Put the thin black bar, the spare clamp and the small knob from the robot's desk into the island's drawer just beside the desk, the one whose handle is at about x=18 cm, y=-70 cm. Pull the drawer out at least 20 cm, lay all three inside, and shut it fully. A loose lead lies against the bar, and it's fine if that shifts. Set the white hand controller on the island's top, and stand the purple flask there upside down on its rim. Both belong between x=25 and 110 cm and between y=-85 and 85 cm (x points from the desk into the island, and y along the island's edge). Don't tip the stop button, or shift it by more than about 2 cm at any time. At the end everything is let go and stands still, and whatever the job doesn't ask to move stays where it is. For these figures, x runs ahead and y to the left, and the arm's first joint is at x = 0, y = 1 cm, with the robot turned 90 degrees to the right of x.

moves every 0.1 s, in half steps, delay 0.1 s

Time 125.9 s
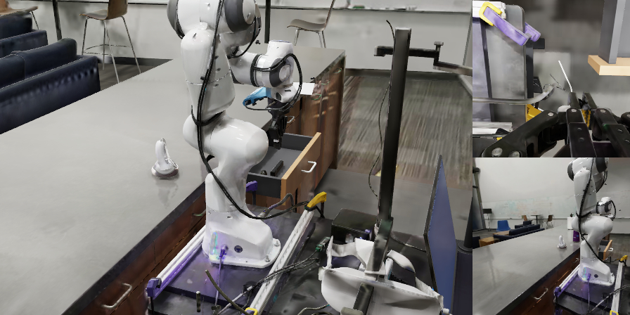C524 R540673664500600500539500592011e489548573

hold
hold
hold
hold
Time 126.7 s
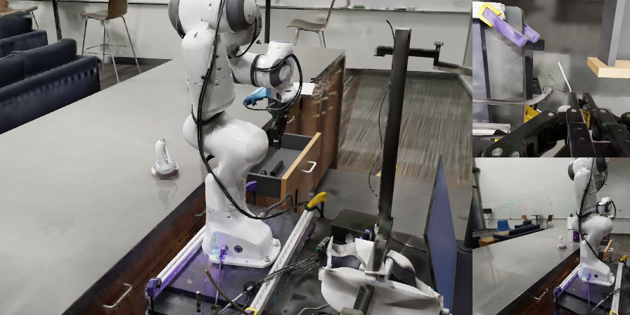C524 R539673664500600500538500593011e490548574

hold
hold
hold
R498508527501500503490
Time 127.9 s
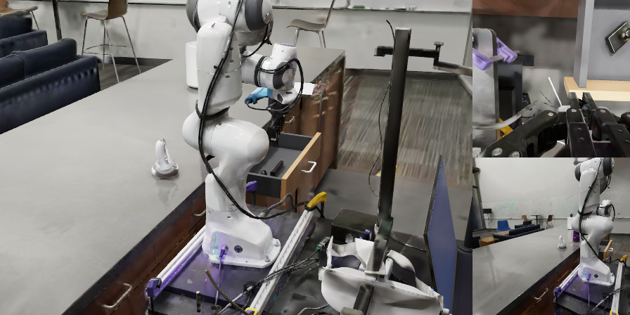C524 R538678681492600504538499593011e500549588

R485536598504500514490
R488530581503500511490
R487532583502500513490
R487534587502500513490
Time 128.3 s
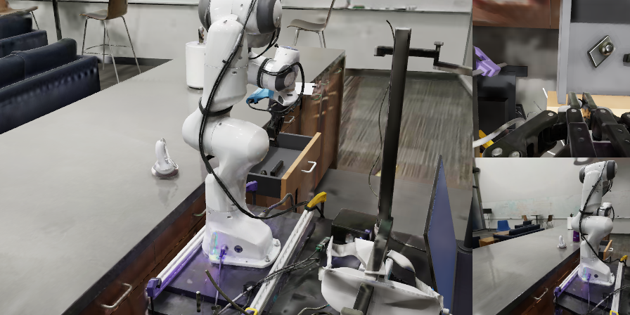C524 R537682692487599506538499593011e507552597

R485534598504500514490
R485530582503500511490
R485532586504500514490
R485534591504500514490
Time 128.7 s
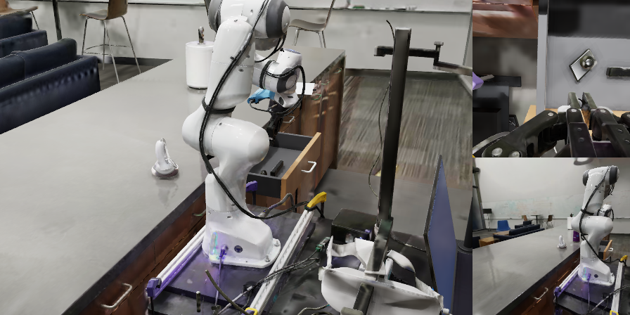C524 R536686704482598508538499593011e513556606

R484534599505500515490
R485530582504500514490
R484532583504500514490
R482532587503498515490
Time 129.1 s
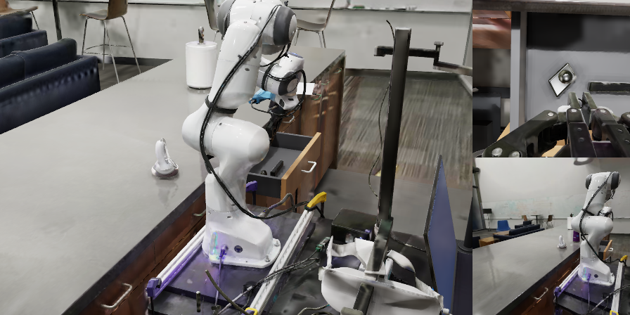C524 R535690715477597511538499592011e518562614

R481532597503498515490
R482526580501498514490
R481536577501500514490
R480546576500500516490
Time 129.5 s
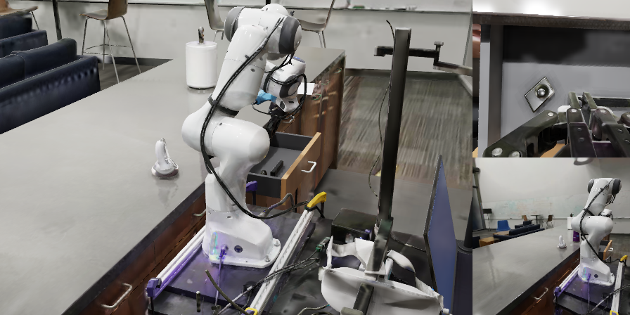C524 R534694727473595513538498593011e523569622

R480552579500500516490
R480572562501498514490
R483586546500498512490
R485584530499500509490
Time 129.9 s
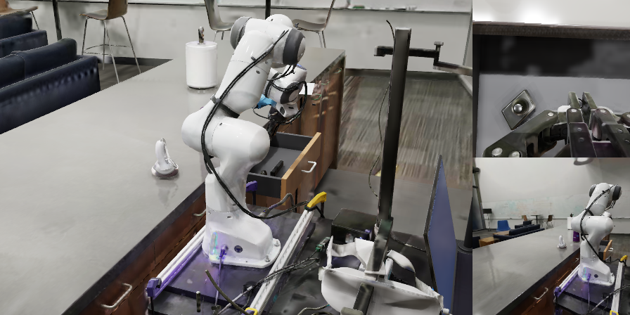C524 R533702735469594514538499593011e527578629

R489586524500500507490
R491586520
R491576516
R492566514
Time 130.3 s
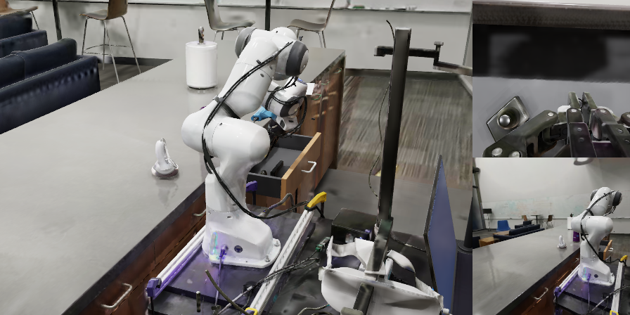C524 R532716737466593514537500593011e530586634

R492554514
R492544514
R493538512
R494538510
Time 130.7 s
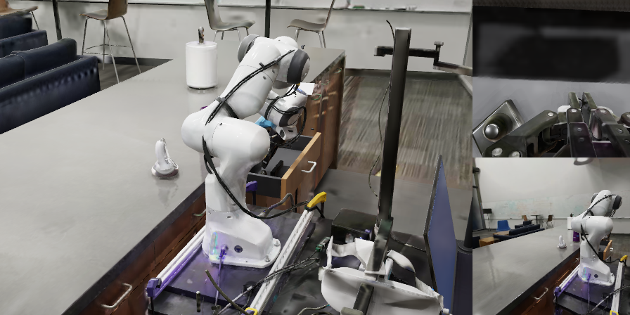C524 R532724737465593514537500593011e532592637

R494526510
R495516509
R495508509500500500518
R496502507500500500518
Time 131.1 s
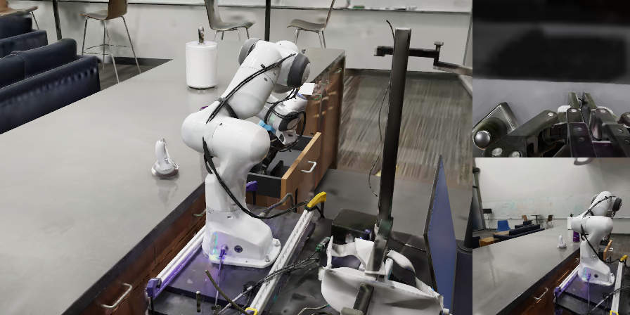C524 R532728738465593514537500593011e532595638

R494504506498500499518
R494504506498500499510
R495504504
R495504504
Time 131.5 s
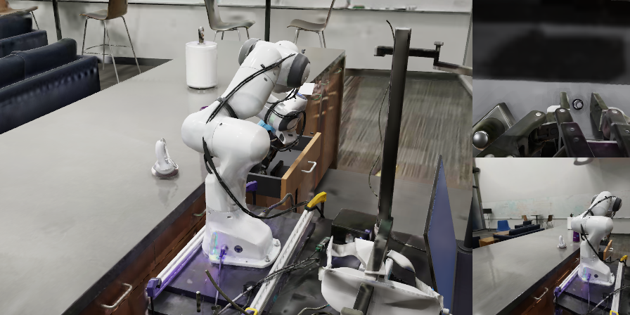C524 R532728738465593514537500593029e532595638

R496504502
R496504502
R496504502
R496504502
R496504502
R495504501
R497478501
R498452499
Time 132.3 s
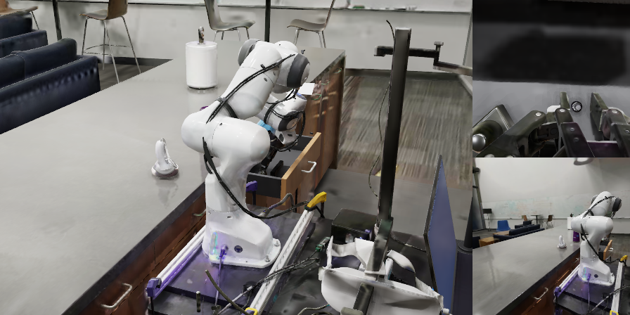C524 R531728739465593514537499593029e532595638

R499416497
R498384492
R494362487
R493354480
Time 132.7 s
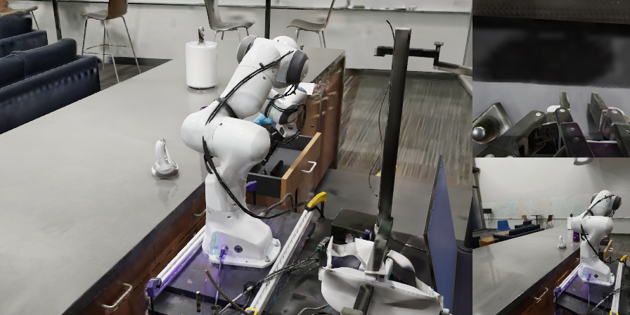C524 R532719742466593516536498593029e531591637

R490366473495502501500
R488386468494504503500
R487426463494504503500
R487460463494504503500
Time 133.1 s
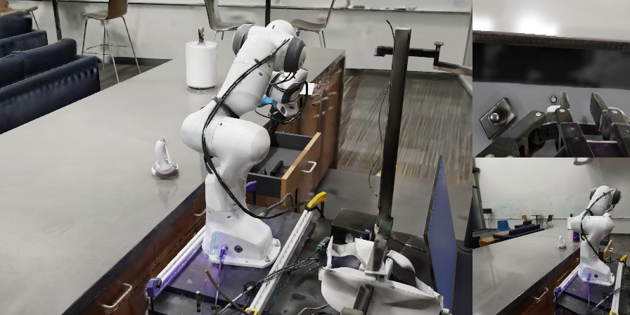C524 R533700743467593516536497593029e528582632

R486484464495504504500
R487494467495504504500
R486494471495504504500
R489490475495504504500
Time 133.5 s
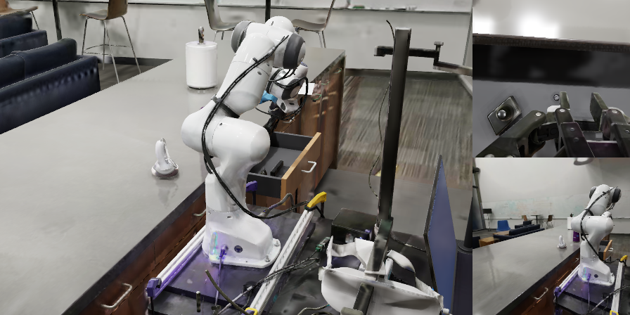C524 R533698742467593515536498593029e527580631

R488488477495504504500
R488488477495504504500
R488488477495504504500
R488488477495504504500
R490488478495504504500
R491488479
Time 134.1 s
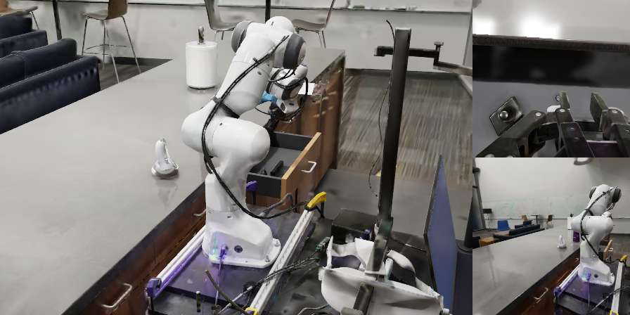C524 R532698741466593514537499593029e527580631

R494488483
R495490485
R495492488
R494494490
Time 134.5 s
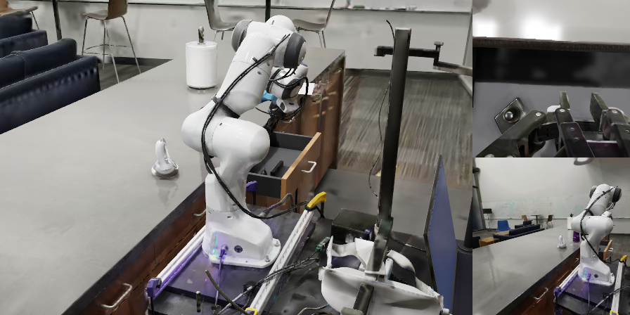C524 R532698740466593514537500593029e527579630

R496494491
R496494491
R496494491
R496494491
R496494491
R498494492
R500494493
R500496496
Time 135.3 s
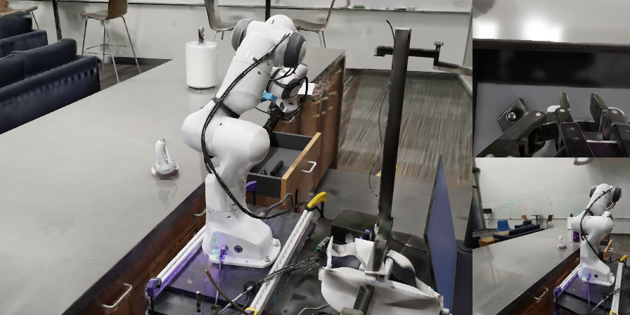C524 R531697739465593514538501593029e527578629

hold
hold
hold
hold
R522502482503500502471
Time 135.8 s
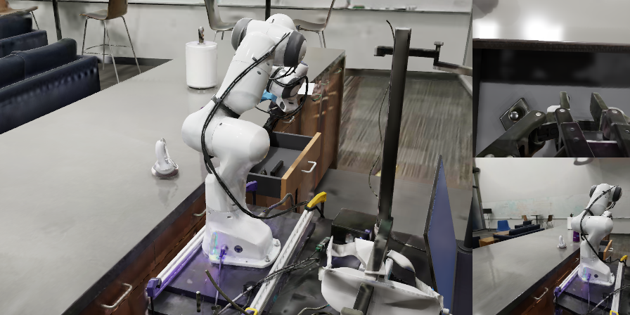C524 R531697739465593513538501593029e528578629

R544504463504500505471
R548504461504500505474
R560504451506498506483
R562502448508496507492
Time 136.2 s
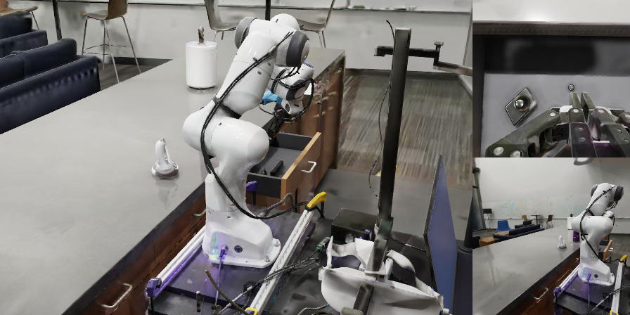C524 R537698734464592514539502592004e530577626

R562502444508494509500
R546500455507494508500
R546500455507494508500
R549500454508494507500
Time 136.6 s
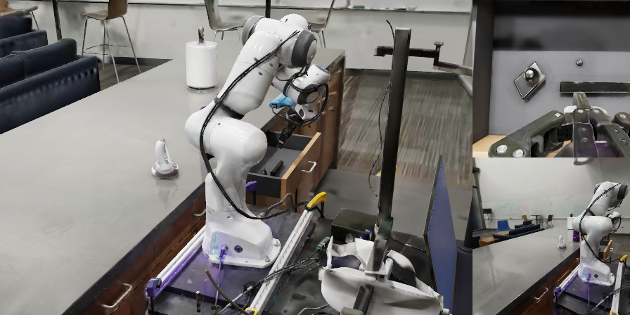C524 R547698726461591515540502592000e535576622

R558500448508494507500
R544500459508496507500
R551500455508496507500
R552500454508496507500
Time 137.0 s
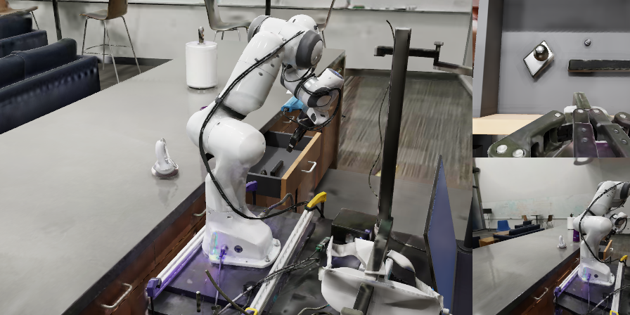C524 R555699718458589516540502592000e538575618

R560500447508494509500
R548500461508494507500
R548514461510496510500
R547532462512496516500
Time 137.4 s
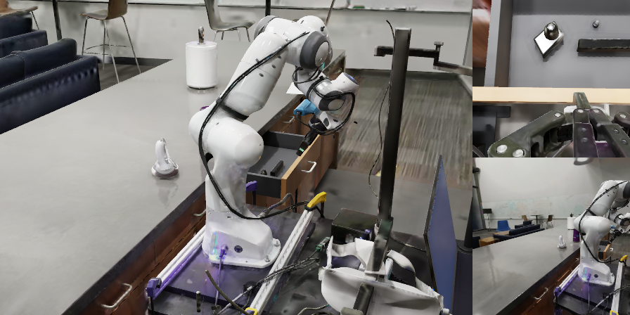C524 R564699710454587518540502592000e542575614

R551546460514496520500
R538572474516496525500
R525592493518496529500
R511606513519496532500
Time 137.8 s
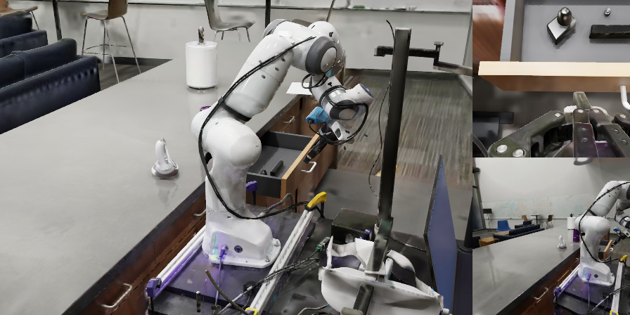C524 R569704701446582520539503592000e548578611

R506586529518496524500
R500586537518498524500
R495586541520498525500
R496576539518498524500
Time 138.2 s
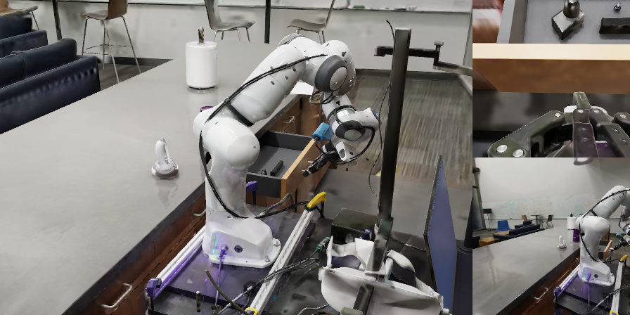C524 R568717701436573524538503592000e557589612

R483562541515498518500
R470548545514500512500
R453530549512500507500
R442518552510500503500
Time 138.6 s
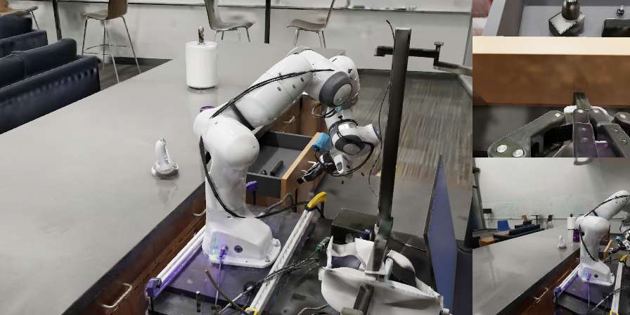C524 R563724704429565527538503592000e561598613

R430516554510500503500
R413516556509500505500
R402520554508500507500
R399520555509500508500
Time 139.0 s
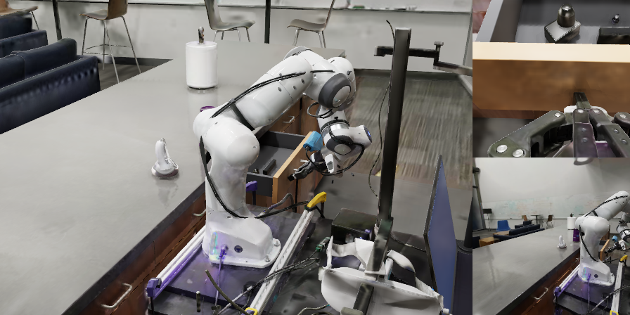C524 R553724709427562528538502593000e560599615

R400522553509500508500
R404522551509502508500
R431522539507502504500
R435524537507502504500
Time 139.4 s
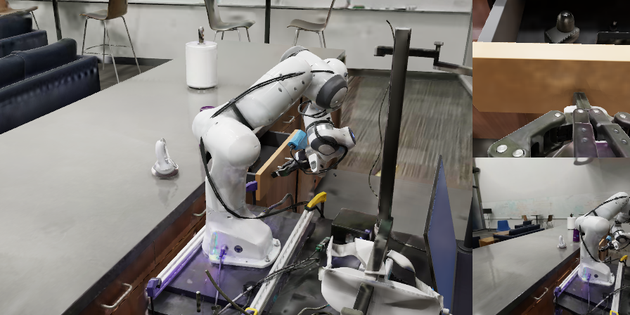C524 R538723716423557529537503593000e559600618

R434524538509502505500
R428524542509502505500
R441524535508502502500
R431524539507502504500
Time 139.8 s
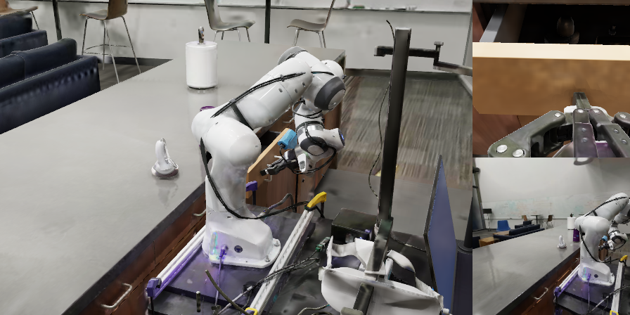C524 R528723720421554530537503593000e558602620

R425524542509502505500
R437524538507502504500
R443524534506502501500
R450526531505502499500
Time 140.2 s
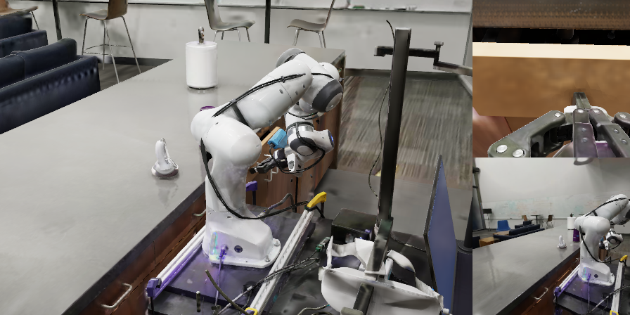C524 R517723724419550530536503593000e556603623

R459526527505504499500
R464526526505504496500
R471526523505504496500
R475526520505502496500
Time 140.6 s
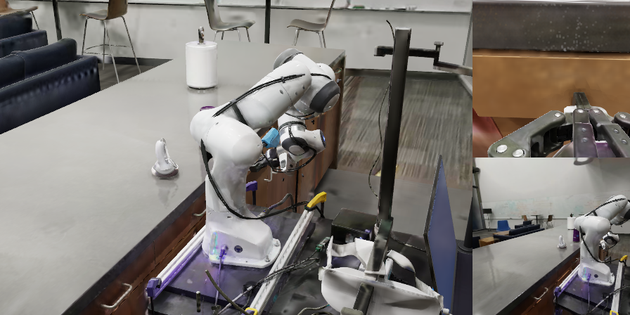C524 R511723727419549531537502593000e555604625

R477526519505502496500
R477526519
R477526519
R477526519
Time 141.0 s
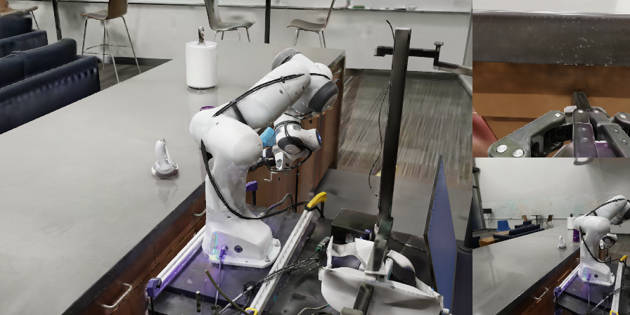C524 R507723728419550531536502593000e554604626

R477526519
R477526519
R469526522
R464526523
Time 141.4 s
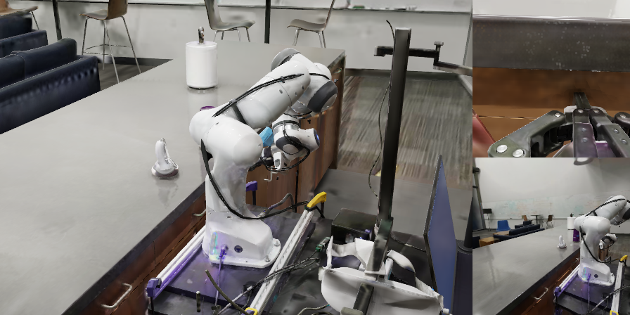C524 R506723729419550531537502593000e554605627

R489518512
R516508500
R516508500
R546480487
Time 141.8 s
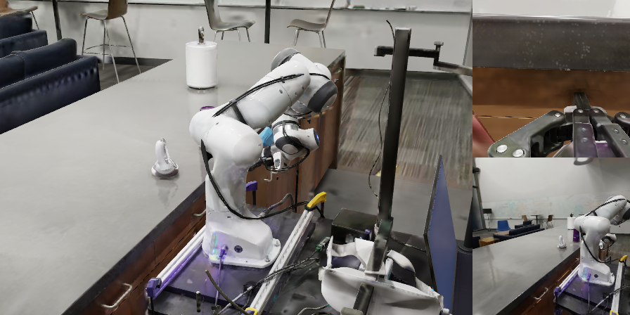C524 R506723729419550531537501593000e554604626

R577452475
R592414465503500499540
R596388458501500498540
R566416462500500496540
